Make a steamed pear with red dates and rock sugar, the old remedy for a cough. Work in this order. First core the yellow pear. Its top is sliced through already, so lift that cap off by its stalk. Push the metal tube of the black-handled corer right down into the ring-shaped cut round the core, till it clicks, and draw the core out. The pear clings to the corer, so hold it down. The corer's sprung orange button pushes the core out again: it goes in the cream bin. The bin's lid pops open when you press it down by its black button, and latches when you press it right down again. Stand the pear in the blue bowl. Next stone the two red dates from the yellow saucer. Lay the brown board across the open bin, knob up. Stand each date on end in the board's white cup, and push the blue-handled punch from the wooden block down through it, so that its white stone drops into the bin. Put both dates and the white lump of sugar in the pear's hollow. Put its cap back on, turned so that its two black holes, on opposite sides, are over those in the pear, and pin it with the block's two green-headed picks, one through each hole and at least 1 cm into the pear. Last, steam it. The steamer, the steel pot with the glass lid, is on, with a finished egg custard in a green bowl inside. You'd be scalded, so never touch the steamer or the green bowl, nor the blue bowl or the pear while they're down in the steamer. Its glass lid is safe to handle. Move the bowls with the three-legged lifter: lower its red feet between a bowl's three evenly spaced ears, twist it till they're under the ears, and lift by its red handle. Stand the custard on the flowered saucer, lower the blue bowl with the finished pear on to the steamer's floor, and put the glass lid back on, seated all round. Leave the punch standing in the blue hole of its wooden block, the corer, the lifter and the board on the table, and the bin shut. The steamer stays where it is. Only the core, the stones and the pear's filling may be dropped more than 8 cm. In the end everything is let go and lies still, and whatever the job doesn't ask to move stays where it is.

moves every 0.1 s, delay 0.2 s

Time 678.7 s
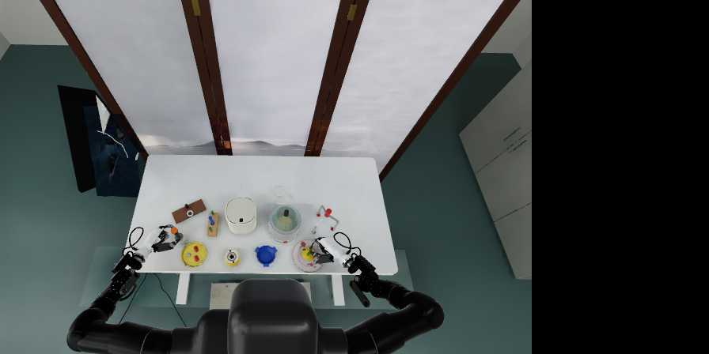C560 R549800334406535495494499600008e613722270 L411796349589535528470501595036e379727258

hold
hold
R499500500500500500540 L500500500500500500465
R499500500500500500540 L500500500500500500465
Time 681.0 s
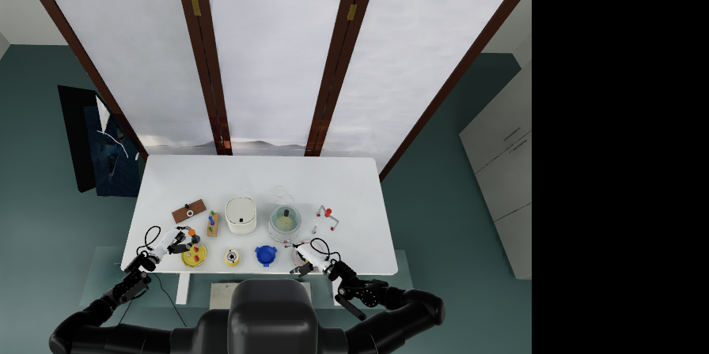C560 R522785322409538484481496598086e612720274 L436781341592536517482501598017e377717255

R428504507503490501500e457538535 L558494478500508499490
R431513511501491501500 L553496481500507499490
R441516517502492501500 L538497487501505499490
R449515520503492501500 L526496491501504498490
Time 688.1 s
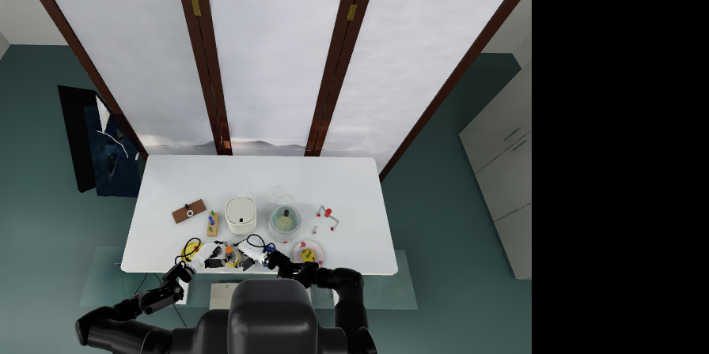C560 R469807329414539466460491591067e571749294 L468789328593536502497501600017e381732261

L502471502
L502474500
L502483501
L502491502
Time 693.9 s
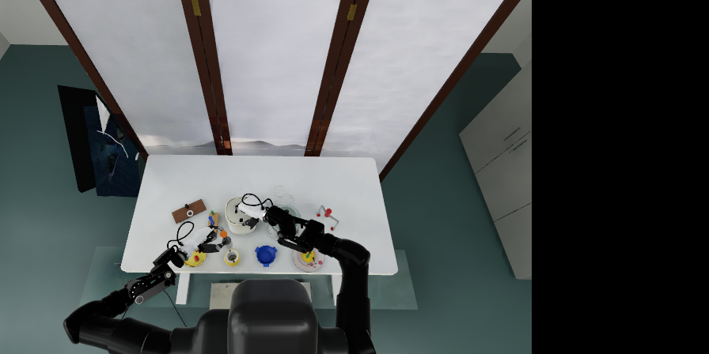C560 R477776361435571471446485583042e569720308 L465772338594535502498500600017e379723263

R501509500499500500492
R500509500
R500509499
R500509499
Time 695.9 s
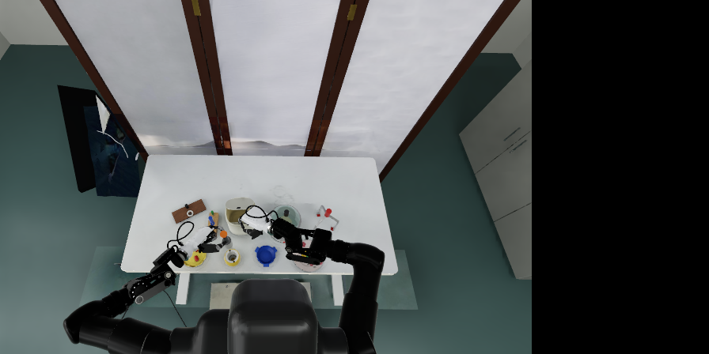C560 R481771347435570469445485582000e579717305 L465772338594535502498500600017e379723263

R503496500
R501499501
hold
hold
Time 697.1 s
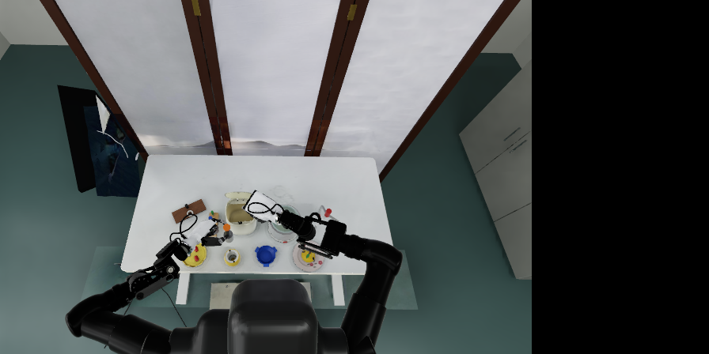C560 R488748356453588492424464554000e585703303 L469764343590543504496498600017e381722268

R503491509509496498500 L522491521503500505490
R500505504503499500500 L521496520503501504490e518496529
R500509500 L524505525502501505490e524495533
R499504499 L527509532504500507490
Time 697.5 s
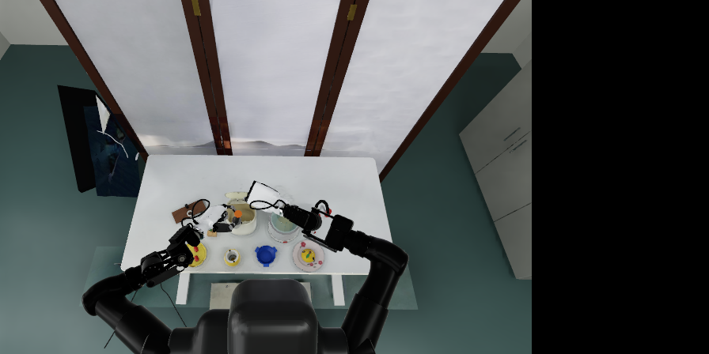C560 R490740362458591506417459538000e586698302 L477756353586550506497493600017e388723281

L523510524503500506490
L517508515501500504490
L508504508e509493510
L504500503e503492505
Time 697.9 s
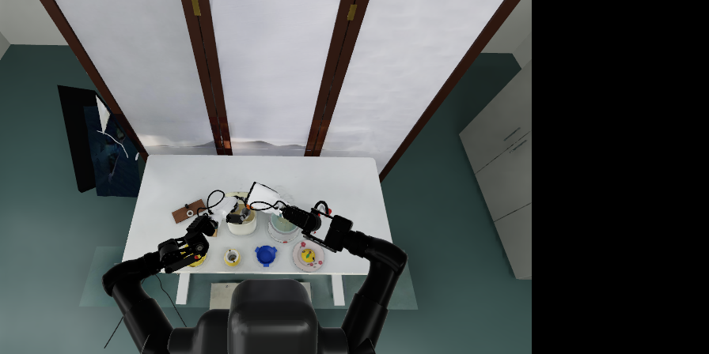C560 R490741362458591505417459538000e586699302 L486760363582557508498489599017e397723292

L500499502
hold
hold
hold
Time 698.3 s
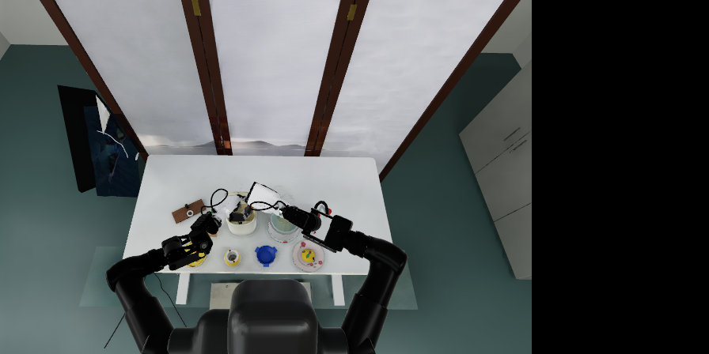C560 R490742362458591505417459538000e586699302 L488761364581558508498489599017e399722295

R500506501
R499511501
R499514501
R498514502
R498513502
R498512502
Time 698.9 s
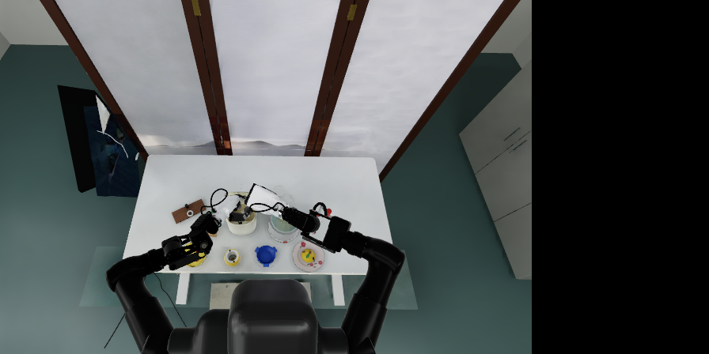C560 R489745362458590505417459538000e585701303 L487761364581558508498489599017e399722295

R499508501 L501498499
R500504501
hold
hold
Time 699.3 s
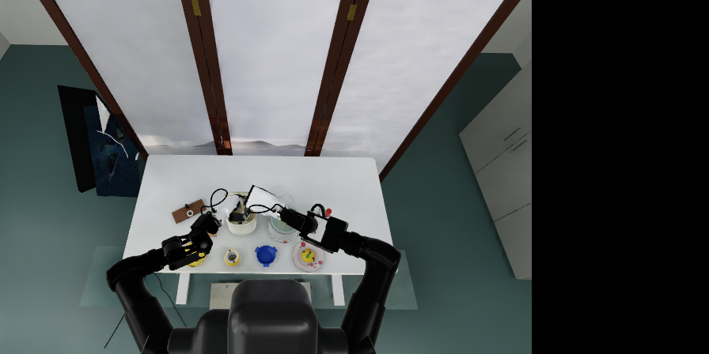C560 R489749363458590505417459538000e584703303 L487761364581558508498489599017e399722295

hold
hold
hold
hold
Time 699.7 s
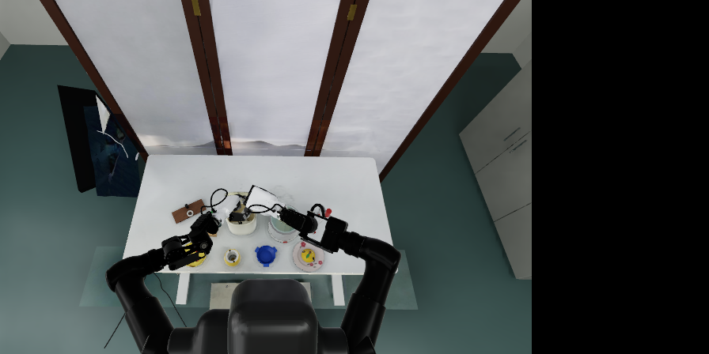C560 R489749363458590505417459538000e584702303 L487761364581558508498489599017e399722295

R503489499500500499540
R506477499500500499540
R504475491498502501540
R502479482496504503540 Le499489502
R495488461490507507540 L487500498500499499490e490484495
R490493446485510509528 L474498496500498498490
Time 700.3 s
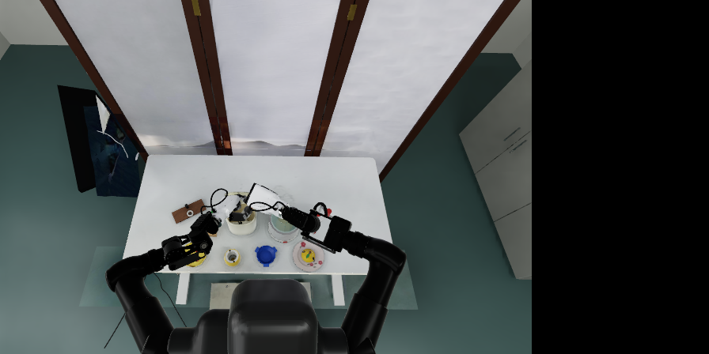C560 R490743360457590503418460542050e586699302 L488760364581558508498489599017e398721294

R484500447484508508513 L453498493499496497490
R481501457487507507505 L440497490498494496490
R480503469490506506500 L431501489497493496490
R481504477492504504500 L430503487497493496490
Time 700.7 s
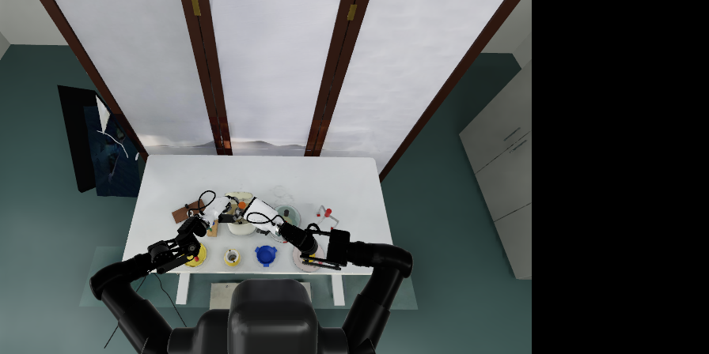C560 R486740342446584492430461560086e588699301 L475758362584554510495489599017e390716286

R482521481487507507500 L430515487497492496490
R482539481481510511500 L433525488497493495490
R488559485478511511500e484524509 L438538488497493495490
R494566491478512511500e487528505 L442545489497492496490
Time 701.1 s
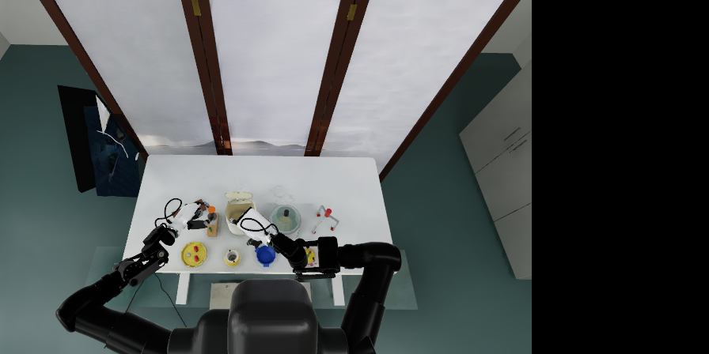C560 R479745334437576486442466574086e583705304 L449760357587547516486492599017e379710269

R496561498481513512500 L445549488496493496490
R498567497479513511500 L446549489496493496490
R500564496480511510500 L453545489496494496490
R500557497483510509500 L460540490497495496490
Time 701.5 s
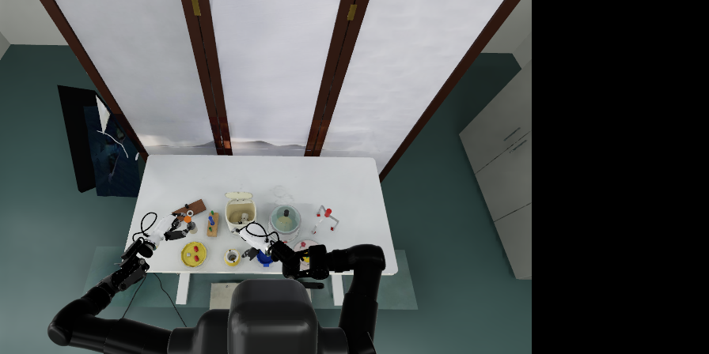C560 R477771332422559478461482590086e578719305 L426776353588541523476496597017e377711262

R500542497487508506500e495527492 L474532493498497498490
R499528497491505504500e495517495 L486527495498498499490
R498510500497502503500 L496521497
R499503500 L499519497
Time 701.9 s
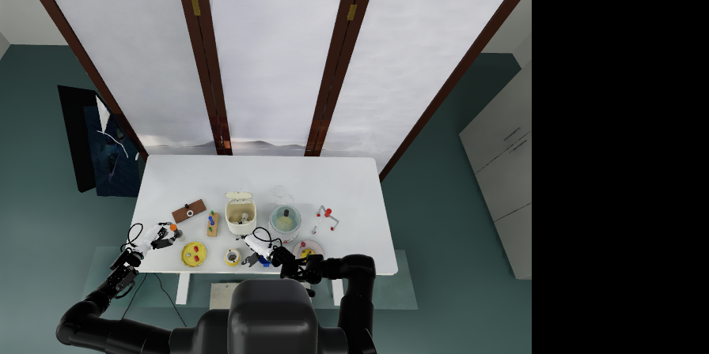C560 R477792332414546477474499597086e577733302 L412790350588538528470500595017e378717262

L501511498
L501505498
L500503498
L500503498
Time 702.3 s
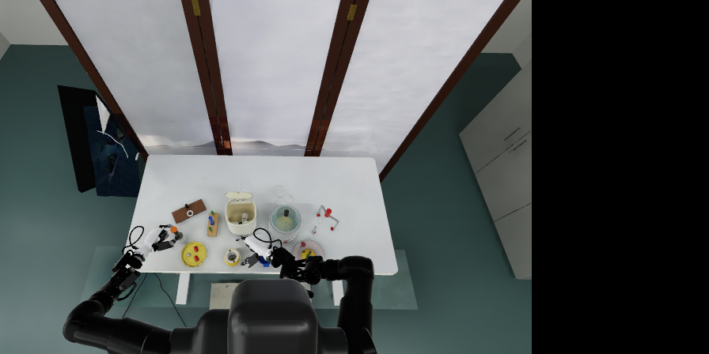C560 R477794331413544477475501597086e576735301 L411795350588538528470500595017e379721263

L500502498
L500502498
L500502498
L500502499
L500502499
L500502498
L501502498
L501502498
L500502498
L500502499
L500502499
R495509498 L500502499499500500529
R490518497 L500502499499500500529
R487526494 L491495497500500500518
R485528494 L482488496500500500506
R486525493 L473482494
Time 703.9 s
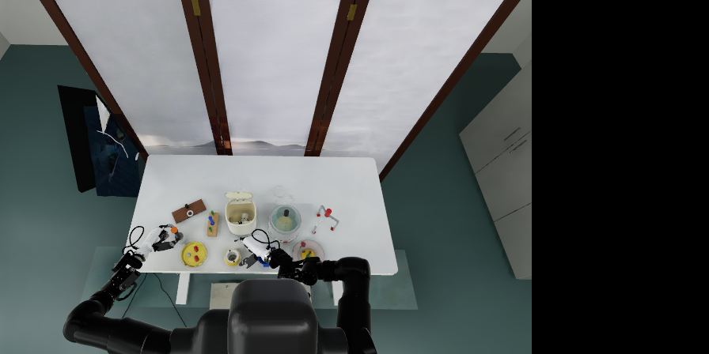C560 R475798332413544478476500597086e573738301 L411795349588538528470501595033e379720262

R488520494 L471479492
R493511496 L478487499500502508500
R498505497e500509493 L486495506501504515500
R500501499e503508494 L496499517502507523500
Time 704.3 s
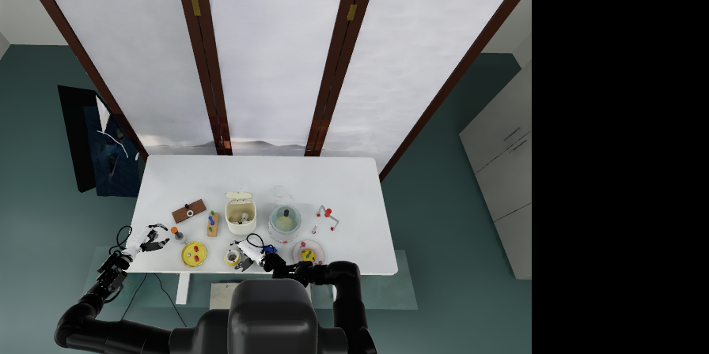C560 R470806330413544478475500597086e567744299 L402788347588540527471500596035e377715260

R503504498 L500503524502509529500
R503503499 L505503529504510530500
R502502500 L508506530504510530500
R501502500 L511509530503511530500
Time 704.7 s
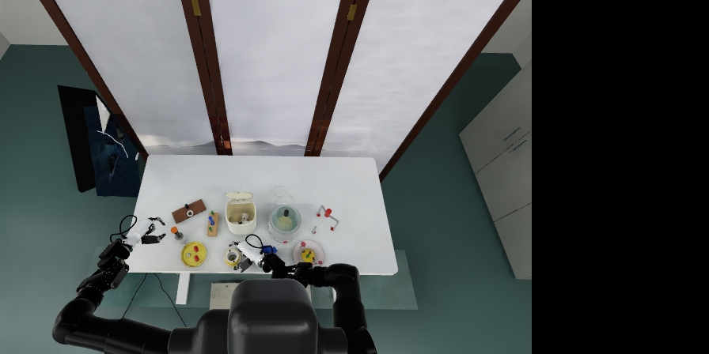C560 R469806330413544477475500597086e567746297 L399789354570569519483490598035e378712263

R501502500 L512509531503511530500
L512510530502510530500
L511510530502510530500
Re502505495 L512510530503511530500e520515530
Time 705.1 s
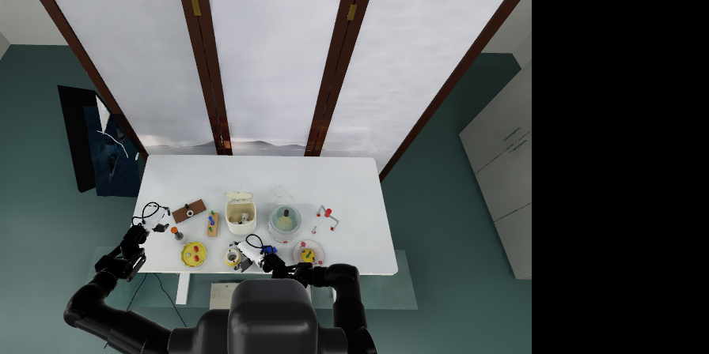C560 R469807330413544478475500597086e567746297 L401793366534593515505483598035e382714273

Re503506495 L512511530503511531500e524516531
R502503498 L512512529502510530500
R502502499 L512512529502510530500
L510511526502509527500
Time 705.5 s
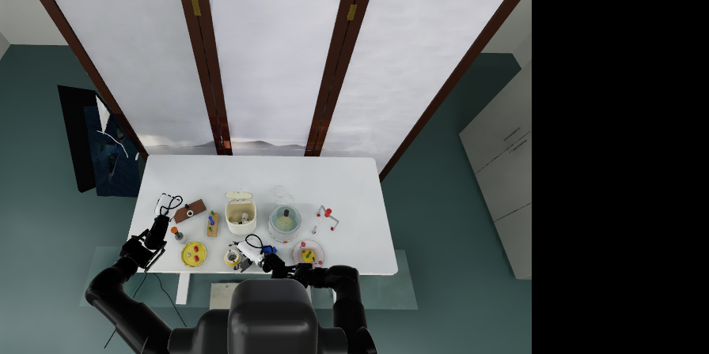C560 R469807330413544477475500597086e568748296 L403797379491598516527487595035e390719285

L510510523502508524500
L507507516501506518500
L506505510501504511500
L502502505501502505500
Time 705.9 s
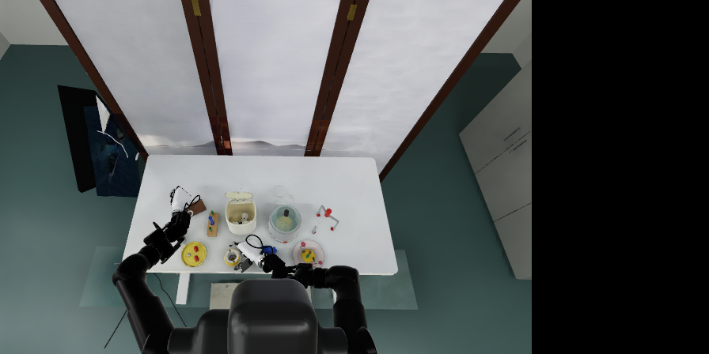C560 R469807329413544477475500597086e568748296 L406801389458588522541497591035e402724296

L501502501
hold
hold
hold
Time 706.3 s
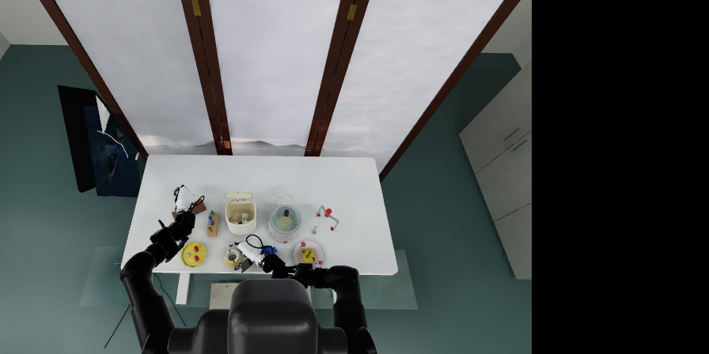C560 R469807329413544478475500597086e568749295 L407801391453585524544499590035e406726298

Re503510491
Re505521480
R502505496e504526474
R501507494e501526472
R499505493e497525471
R498505492e494523470
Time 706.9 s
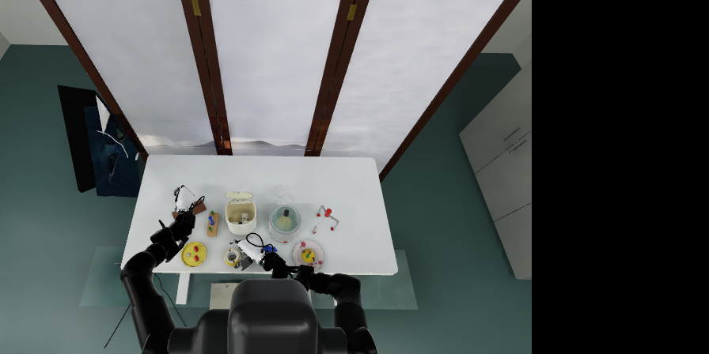C560 R470806331413545479475498597086e570755288 L407802391452585524544499590035e406726298

R498505492e491521470
R497504492e487520470
R496503492e486516473
R495503491
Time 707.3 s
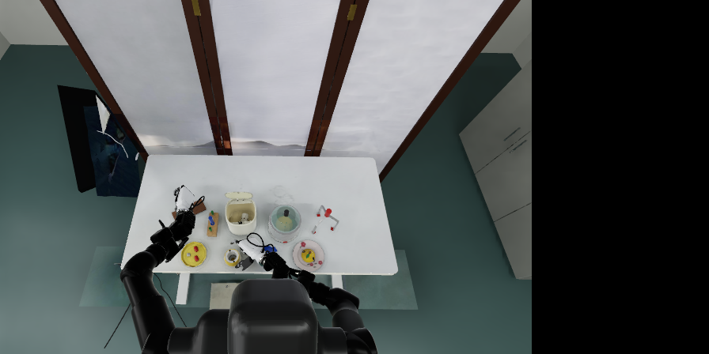C560 R471806332413545479476499597086e568764277 L407802391452585524544499590035e406726298

R495501494
R497500498
R498499499
hold
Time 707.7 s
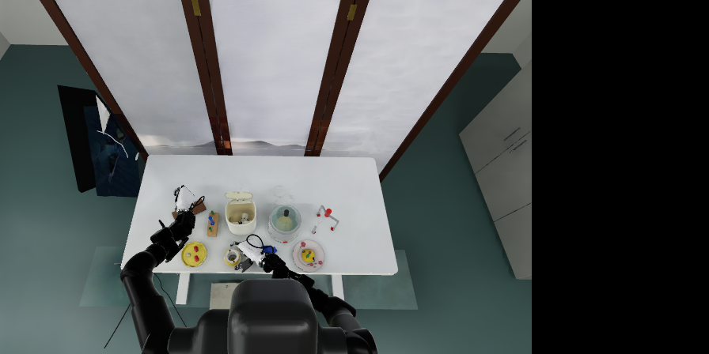C560 R470807330413544478476500597086e565767271 L407802391452585524544499590035e406726298

hold
R499500499500500500461 L506510497500500500491
R499500499500500500461 L511520495500500500491
R499500499500500500484 L513524493
R499500499500500500487e504495509 L511521494
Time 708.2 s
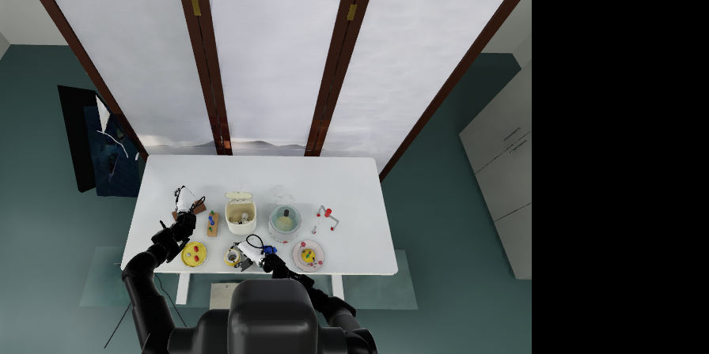C560 R470807330413544478476500597069e565767272 L408804390452584524544499590034e407728298

R499499499500500500487e504495510 L507512497
R501499503500499499487 L503504499
R501488504
R500476504
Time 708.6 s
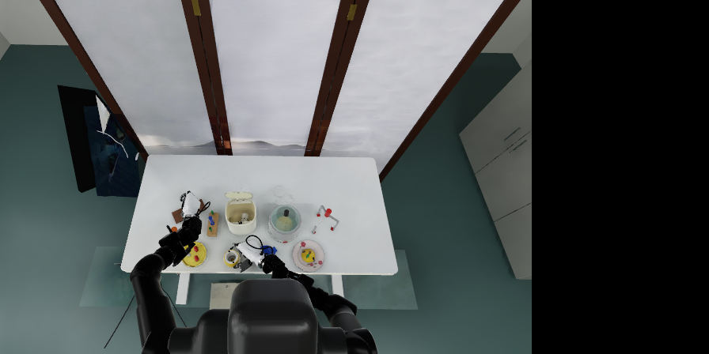C560 R469807329413544477475501597068e566766273 L411811389452585524544500590033e410733298

R512472504502504501490
R526475504501508501490
R548485503500513500490
R562491503500517500490
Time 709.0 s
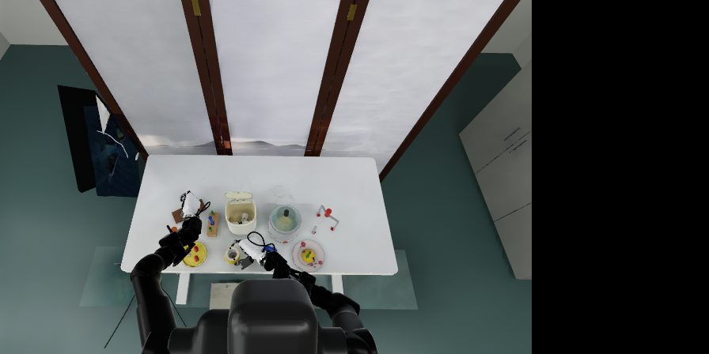C560 R473798331412544481479501598068e569765273 L411811389452585524544500590033e410733298

R564503501500517500490
R558510500500515499490
R542511499499510499490
R527508500499507500490
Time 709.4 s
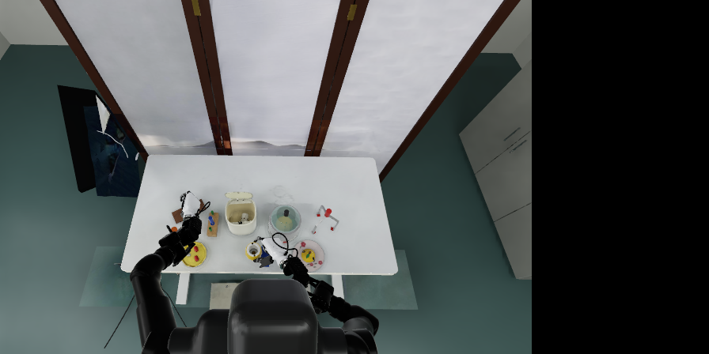C560 R495795333410543501501500600068e581765263 L411811389452585524544500590033e410733298

R512504499500503500490e498504483
R504501499e494505488
R496501496
R497499499
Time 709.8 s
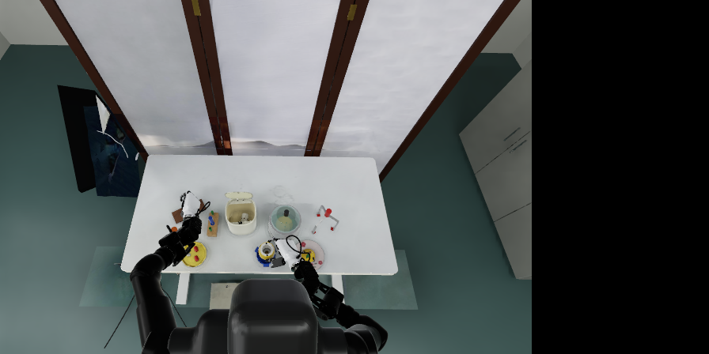C560 R506798333411545509510499599068e586764256 L411811389452585524544500590033e410732298

R498499500
R498499500
R498499500
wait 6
Re491506490
Re481511480
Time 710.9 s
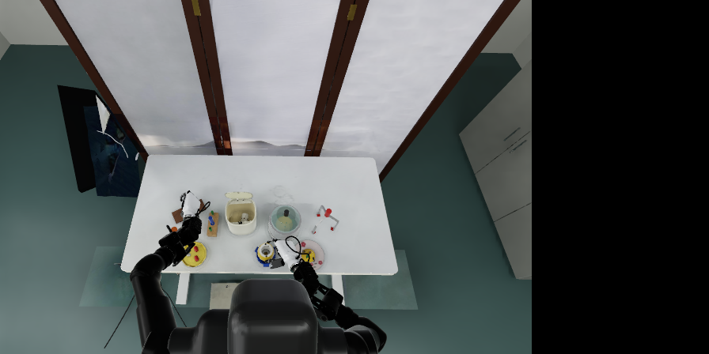C560 R505798333411544509510500600068e584765254 L411811389452585524544499590033e410732298

R498502496e475512475
R497503495
R497502496
hold
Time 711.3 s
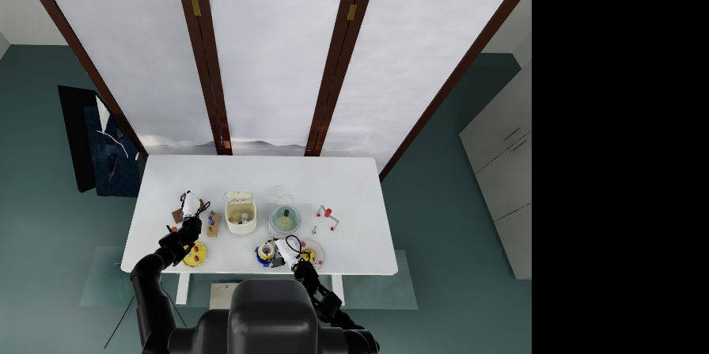C560 R506797333411545509509499600068e579768249 L411811389452585524544499590033e410732298

hold
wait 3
R502503501501500499490 L500500500500500500470
R503505502502500498490 L500500500500500500470
R502510501 L500500500500500500492
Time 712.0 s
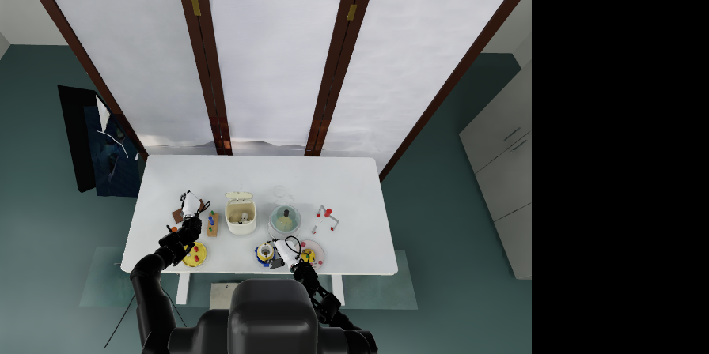C560 R505798333411544509510500600068e578769248 L411811389452585524544499590023e410732298

R501513500 L500500500500500500492
R500513499 L500500500500500500492
R500511499
R500509499 L500489501
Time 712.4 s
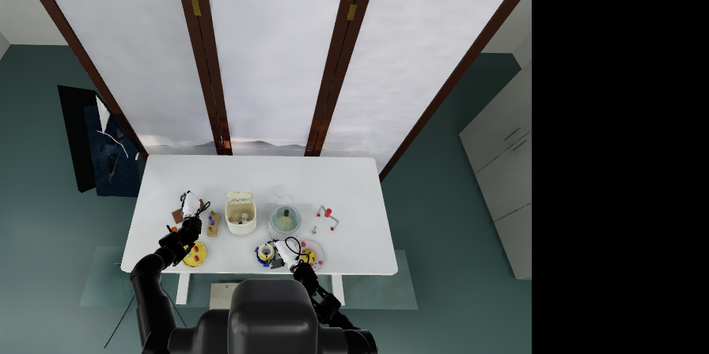C560 R506801333411545510510498600068e578769247 L411811389452585524544500590013e410732298

R500508500 L500478502
R499507500 L504467497500501500492
R499506500 L509463490500503500492
R499503500 L517454483500506500492
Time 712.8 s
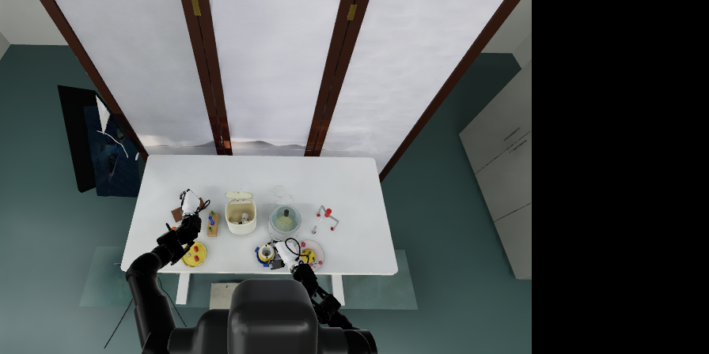C560 R506805333411545509510498600068e578769247 L412805388452585524545500589013e407728298

L522448477500508500492
L527446475501509500492
L529448474501509500492
L538458475501511500492
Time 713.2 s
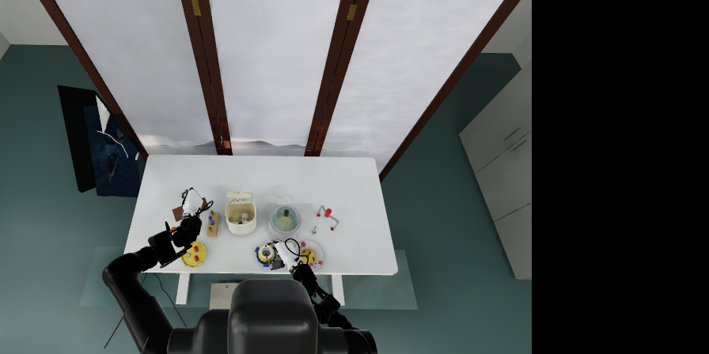C560 R506806333411545509510498600068e577769247 L419789382454585527552501586013e398716295

L545467477501513500492e494491494
L543482481500512499492e499500499
Re504498503 L536493486500509499492
Re504498504 L534500489499509500492
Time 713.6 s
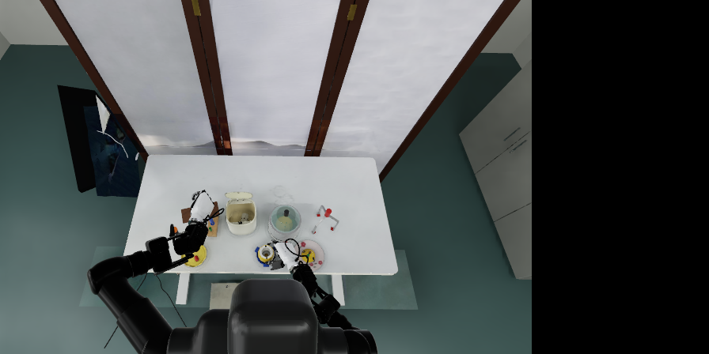C560 R506806333411545509510498600068e577769247 L437770371460584536566500575013e394708291

R503500501 L537500491500509500492
R502500500 L548504497500512500492
L560507501500515500492
L557509507500515500492
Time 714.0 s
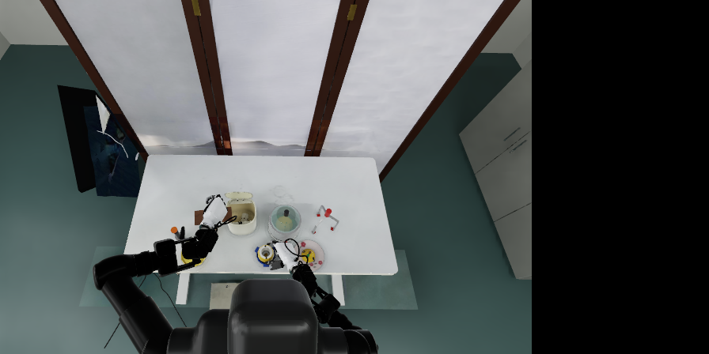C560 R505806333411545509509498600068e578769248 L452770367465585541576500565013e397709294

L550511512500513500492
L533509512500508500492
L523506509500506500492
L510503505e511495506
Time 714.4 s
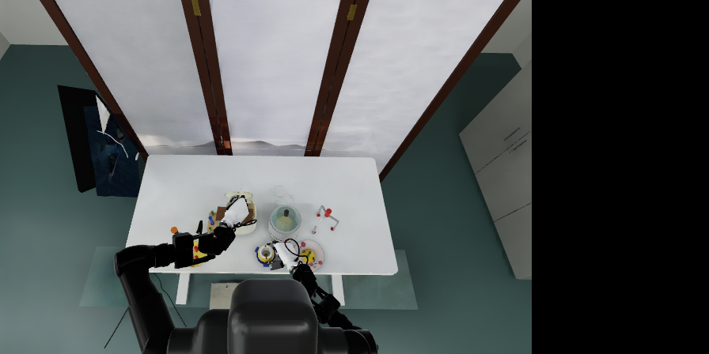C560 R505806333411545509509498600068e578769248 L473773371474585546587499550013e407711302

L503501502e506494503
hold
hold
hold
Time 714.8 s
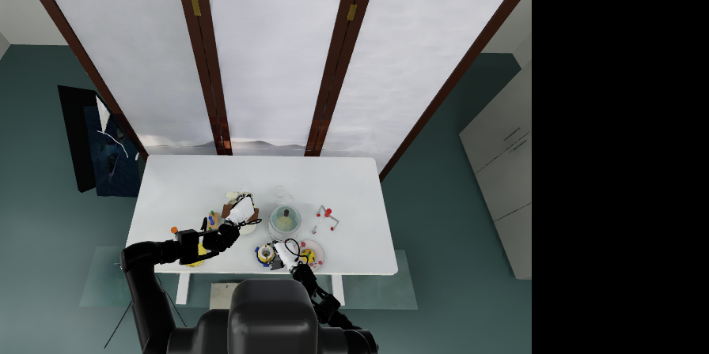C560 R506806333411545509510498600068e578769248 L477774372476585547589499546013e411710304

R500500500500500500528 L500505500
R500500500500500500528 L501509501501500500492
R500500500500500500514 L500511500
L500510499
